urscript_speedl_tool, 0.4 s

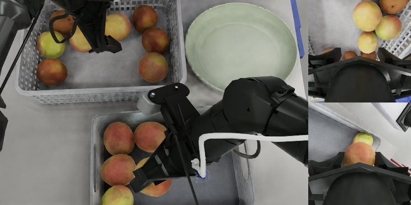R -10 611 202, -54 83 -11, -68 -51 -52, 50. L -97 644 507, 34 91 24, -25 -15 96, 81. Camera 726, -2 88 47, 100 2 0

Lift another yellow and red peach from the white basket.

speedl(in_tool([0.004, 0.001, 0.004, 0.00, 0.03, 0.05]), a=5) # right
rq_move(118) # right
speedl(in_tool([0.001, 0.005, 0.005, -0.02, 0.02, 0.04]), a=5) # left
rq_move(8) # left
